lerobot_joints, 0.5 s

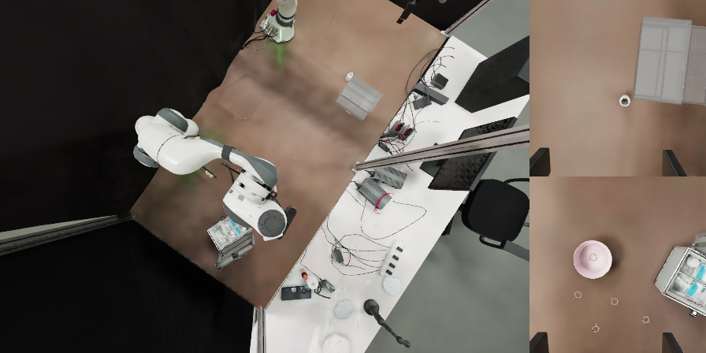R joints -3 5 4 -77 -3 79 -4, 550 -536 509, -5 -3 -100, 6 -100 3, 88. L joints 7 3 -10 -81 3 90 -7, 587 521 506, 9 3 -100, 7 -100 -3, 88. Camera 500 -452 1294, -2 3 -100, 82 57 0
{"right_j1.pos": -3.1, "right_j2.pos": 5.0, "right_j3.pos": 3.5, "right_j4.pos": -77.3, "right_j5.pos": -2.7, "right_j6.pos": 79.1, "right_j7.pos": -4.1, "right_grip.pos": 100, "left_j1.pos": 7.0, "left_j2.pos": 3.5, "left_j3.pos": -10.1, "left_j4.pos": -81.3, "left_j5.pos": 3.2, "left_j6.pos": 89.9, "left_j7.pos": -6.7, "left_grip.pos": 100}

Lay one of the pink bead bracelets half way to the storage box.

{"right_j1.pos": -1.6, "right_j2.pos": 2.9, "right_j3.pos": 5.0, "right_j4.pos": -86.1, "right_j5.pos": -2.3, "right_j6.pos": 86.1, "right_j7.pos": -6.0, "right_grip.pos": 57, "left_j1.pos": 5.9, "left_j2.pos": 4.4, "left_j3.pos": -11.5, "left_j4.pos": -86.2, "left_j5.pos": 3.3, "left_j6.pos": 95.4, "left_j7.pos": 2.2, "left_grip.pos": 61}
